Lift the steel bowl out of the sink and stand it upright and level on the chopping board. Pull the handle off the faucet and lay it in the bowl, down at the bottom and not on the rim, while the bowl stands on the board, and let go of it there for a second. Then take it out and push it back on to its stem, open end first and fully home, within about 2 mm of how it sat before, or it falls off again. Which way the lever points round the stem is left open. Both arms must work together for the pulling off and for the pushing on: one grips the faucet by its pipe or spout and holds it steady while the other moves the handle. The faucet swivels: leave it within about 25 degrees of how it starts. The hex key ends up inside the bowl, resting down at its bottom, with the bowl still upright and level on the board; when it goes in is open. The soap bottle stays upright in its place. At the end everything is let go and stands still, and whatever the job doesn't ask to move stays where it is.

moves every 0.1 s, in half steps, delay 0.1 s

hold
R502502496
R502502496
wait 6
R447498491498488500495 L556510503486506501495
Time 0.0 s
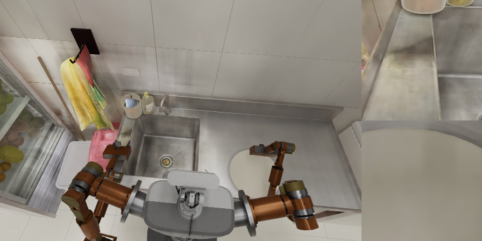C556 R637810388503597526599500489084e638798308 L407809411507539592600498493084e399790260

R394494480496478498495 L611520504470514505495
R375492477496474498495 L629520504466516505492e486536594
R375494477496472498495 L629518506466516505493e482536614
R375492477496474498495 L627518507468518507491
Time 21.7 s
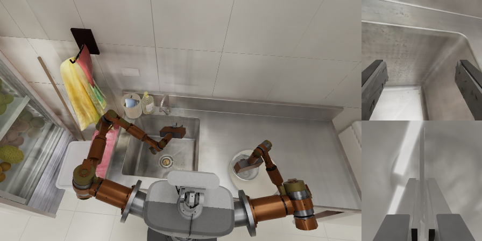C556 R609815360500600501596500529002e660790314 L502807445534549580593472477044e405730404

R502502498500500502512 L405548577532492501500
L405544579532492501500e446570463
L405544579530492503500e450578454
L443530541516494503500
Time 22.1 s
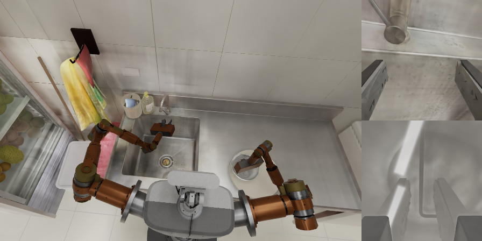C556 R609816360500600501596500529014e660790313 L481816462528527592595478477044e394743398

L484512505
hold
hold
hold
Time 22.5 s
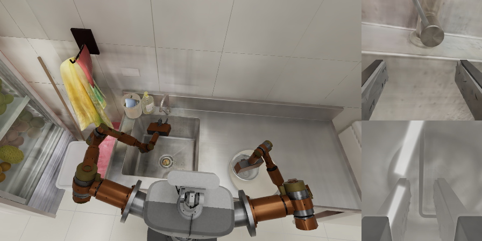C556 R609816360500600501596500529014e660790314 L476819466526523594596481478044e391748395

hold
R500488500
R500476500
R495430514508500501500
R494390525516500501500 Le489514489
R474392543521500506507 Le487516487
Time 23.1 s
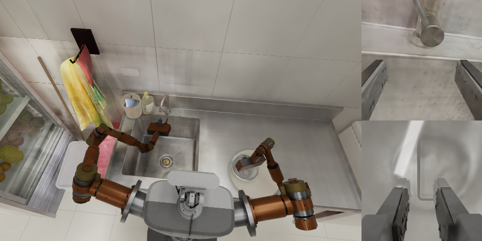C556 R609805361500600504596499528014e658789320 L476818466526523594596480478044e391748395

R457402558523500512507
R434430572520500518516
R415456582518498522514
R407466583518498522515e456488544
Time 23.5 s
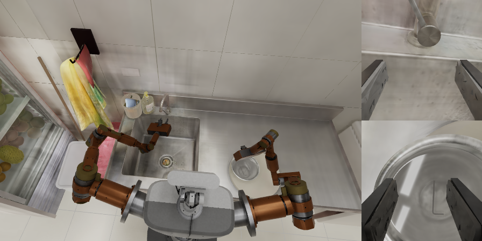C556 R598787374489598519596505529033e648785338 L476818465526523594595480478044e390750393

R407468581518500522512e457490538 Le489514489
R405470577518500522510 Le489516487
R400474575520498522507
R396478570522498522500
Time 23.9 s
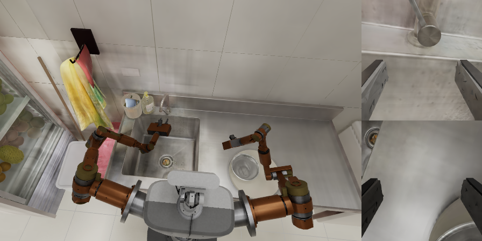C556 R578781392473591532594517531052e638784344 L476818465526523594595480478044e389751392

R395480564520500520500
R391482560522500520500
R389484558524500522500
R389484558524500522500e438518480
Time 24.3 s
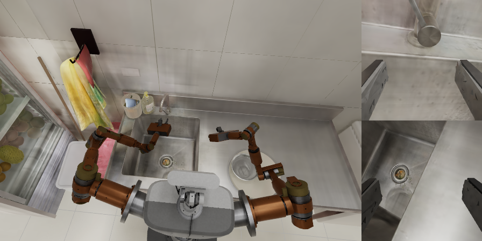C556 R554776406459578547590526534053e627786345 L476818465526523594595480478044e389752392

R391484558522500520500e436516480
R391484558522500520500 Le491510491
R389484556522500522500 Le491510491
R391484558522500522500
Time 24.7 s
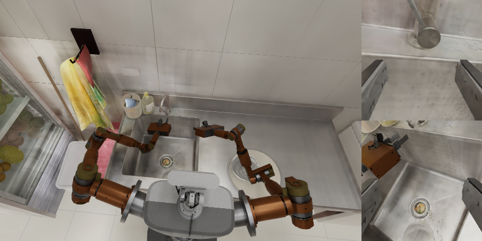C556 R531773419448561559585534539053e615789341 L476818466526523594596480478044e388752391

R391484558524500520500
R391484558524500520500 L507498513
R391482558524500520500 L513496529500500498500
R393484558522500520500e462484520 L515496533
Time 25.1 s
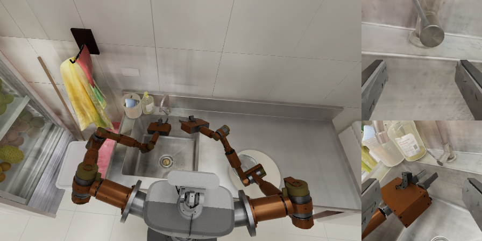C556 R507770432440541569580540546053e604789339 L477819467526524594596480478044e389753391

R393484556522500520500e463476530 L517494533500498498500
R409492556517500514500 L517496533e516512495
R423498557513500509500 L517496533500498498500e515514493
R432500552509500507500 L510500525
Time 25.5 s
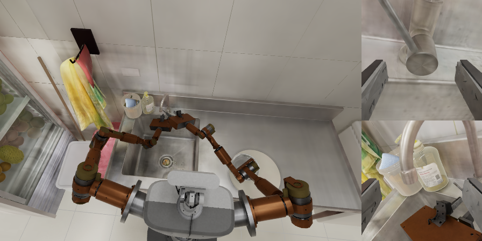C556 R489768443436525573575542551053e596785343 L480817474526523594595479479044e392753392

R442506549e472460545 L508504517
R452508547e478456548 L505504516
R460508548 L505504516
R478504524 L503502508
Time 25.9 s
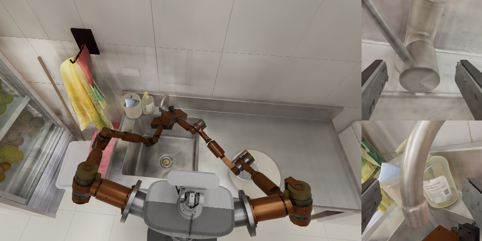C556 R475769456436520574574543552053e588777352 L482818479525523594595478480044e395754392

R494498505 Le495508494
hold
hold
hold
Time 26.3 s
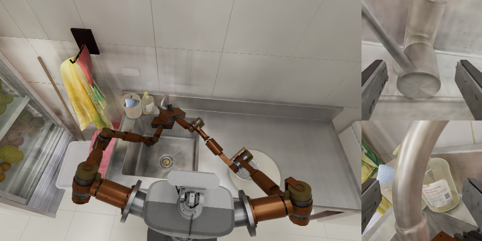C556 R474770458436520574574543552053e586774354 L482818480525523594595478480044e396754392

hold
R493498495500500500479 L498500500502500500488
R487494491500500500479 L496498500502500502488
R489494495500500500461 L498498500502500502464
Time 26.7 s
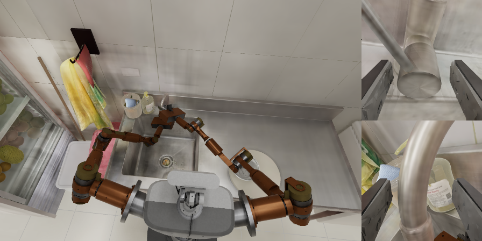C556 R473769457436520574574543552037e586774354 L482818480525522594596479479035e396755391

R498498498500500500466 L500500500502500500467
R500500500500500500482 L500500500500500500478
R500500500500500500482 L500498500500500500478
R500500500500500500482 L500498500500500500478
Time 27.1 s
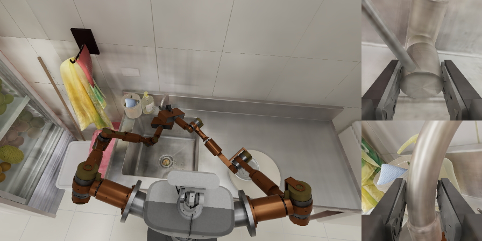C556 R472769457436520574574543552019e585774353 L481818480525522594596479480023e395755391

L497500488
L496502476
Re511496511 L495502470
Re513496513 L493502466
L491500467e479514486
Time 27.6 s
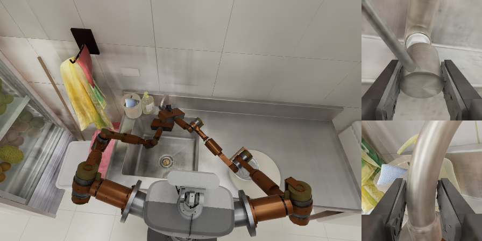C556 R472769457436520574574543552019e586773354 L481818475525522594596479480023e393756390

L491502467e478516484
L492504461
L494502454
R500500500500500500517 L509496447506508503490
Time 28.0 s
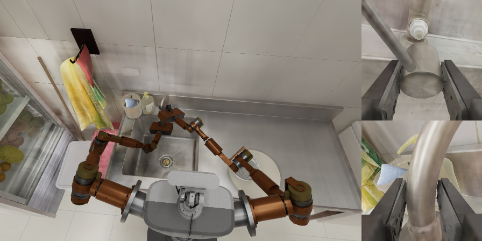C556 R472769457436520574574543552019e586773354 L480819467525522594596479479023e390758388

R500500500500500500517 L525492446513514507490
R535490463500498500519 L548488449519520508490
R568480426500498500511e571554465 L564484452525524510490e517520488
R594488425498494500509 L570480451527526512490e521520490
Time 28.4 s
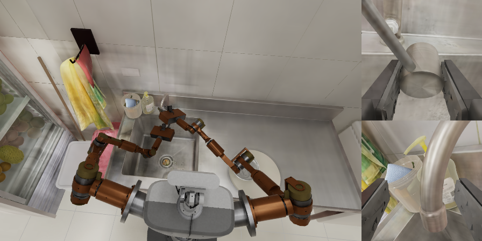C556 R473767453435519574573543553042e588775354 L484816457533515593594485469023e389760386

R605492436494488501506 L566482452525524512490
R614496453490478499500 L570480451525526514490
R625504467488472497500 L574478451525528514490
R628504476488470499500 L574474455525526512490
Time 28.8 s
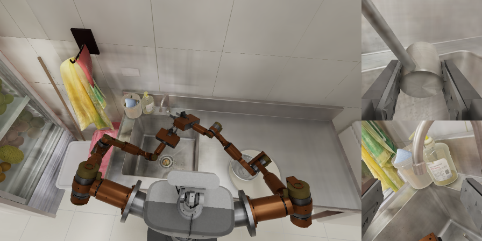C556 R498765438426524563565547559051e619780353 L502812445553500585585504447024e395762386

R633506482488470499500 L576470457527526512490e527498506
R631502478486470499500 L578464457527528512490e527494508
R633506478486472497500e625456483 L577464459525526514490
R629504478486472499500e593476465 L581460463527526514490
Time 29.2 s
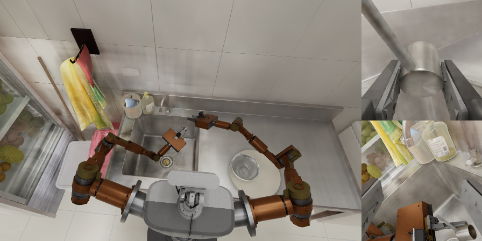C556 R525765432414529541551552569051e654768357 L518806435569490571571524434024e402761388

R626500475484470501500 L583456462527528512490
R624502471484470499500 L585450464527528512490
R628502474484472499500 L587448466527528514490
R624508471486470499500e535488483 L583448468527526512490e540460522
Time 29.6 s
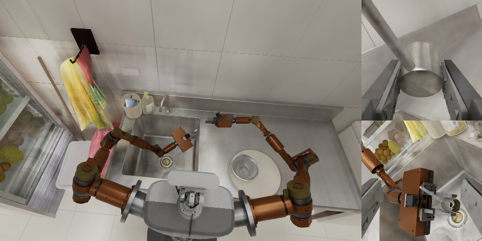C556 R551766426407533517534559573051e670763351 L536796427584485552553544428024e411753394

R622510473486468499500e521488492 L583446468527526512490e542458520
R558550477488476499500 L583448468527526514490
R492586479492484499500 L583448468527526512490
R468560485496492500500 L549468482515516507490
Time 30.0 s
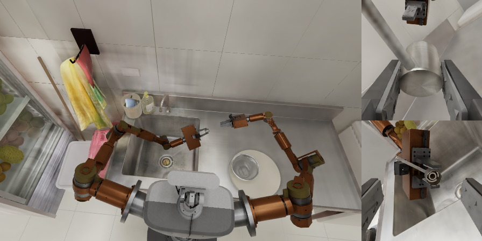C556 R570773421406534496520566573051e674762349 L554786420594484531534563430023e420744398

R467524495 L514488495
R468512497
R468512497
R482508498
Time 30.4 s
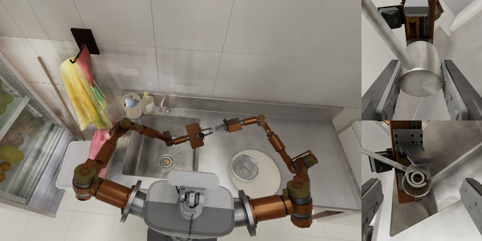C556 R563780419406534493519567572051e669766350 L559783419595485526529567432024e424739400

R496502498
Re492506501
Re492506501
hold
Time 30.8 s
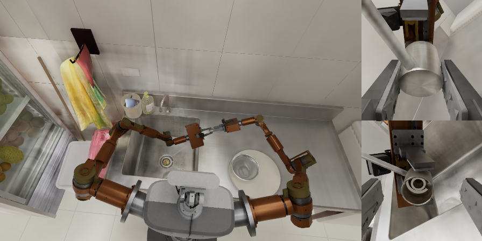C556 R561780419406534493519566573051e667767350 L559783419595485526529567432024e424739400

hold
hold
hold
R484504495500500500489
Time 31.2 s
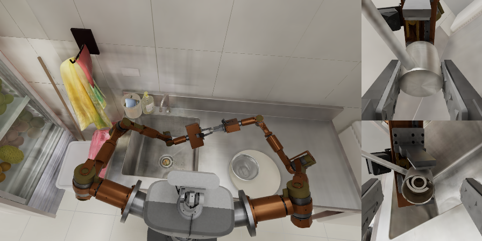C556 R561780419406534493519566572051e667767350 L559783419595485526529567432024e424739400

R469510491500500500489
R479506494500500500460
R496502498500500500460
R500500500500500500477
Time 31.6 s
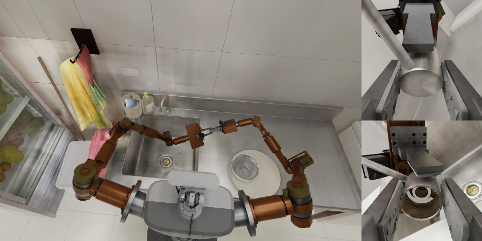C556 R557782418406534493519566572023e665769350 L559783419595485526529567432024e424739400

R500500500500498500477
R500500500500498500477
L502500500500500500522
L500500500500500500522
L500500500500500500513
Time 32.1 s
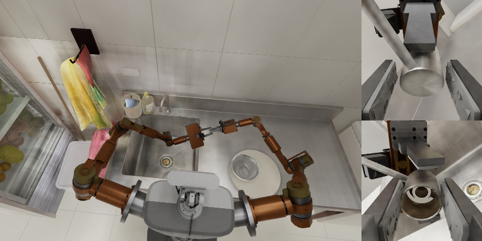C556 R557782417406534493518567572023e665769350 L559783419595485526529567431038e424739400

hold
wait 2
R532488503
R563478504
R581486481500504482490
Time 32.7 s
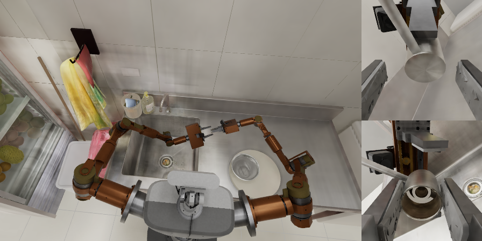C556 R561780417406534492518567572023e668767349 L559783419595485526529567431045e424739400

R584496452499506466490
R578506433500506456490e581456463
R573516423501506450490e571454465
R571518419501506448490
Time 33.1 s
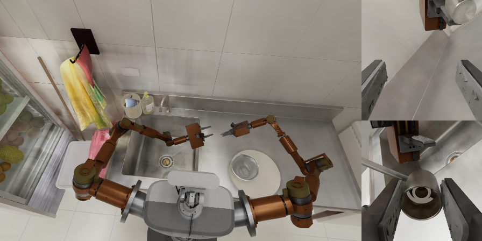C556 R578780406418557495538560571023e683758343 L559783419595485526529567431045e424739400

R569516415501506448490
R571516419501506448490
R569512417501506448490
R569514417501506448490e511476507
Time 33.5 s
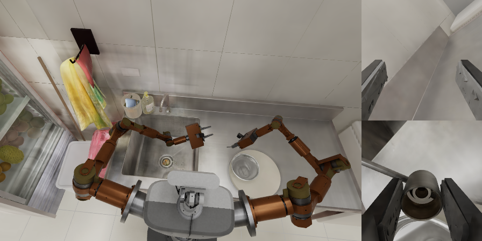C556 R592784388446584498561541568023e694747340 L559783419595485526529567431045e424739400

R569516419501504448490e495492512
R569538421499504450490
R570556427502506454490
R559572444501504464490
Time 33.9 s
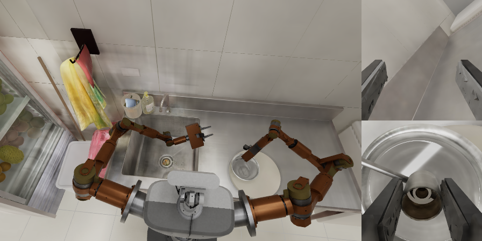C556 R608790371483598500575513565023e695744341 L559783419595485526529567431045e424739400

R548586457500502474490e493546468
R528584475501502486490e492554459
R509578487
R501554494
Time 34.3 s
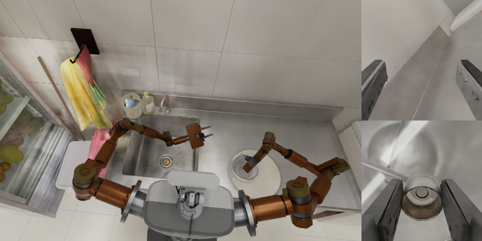C556 R616808363499600501577500564023e695750336 L559783419595485526529567431045e424739400

R502530498
R500514500
Re492512499
R500500500500500498520e492510499
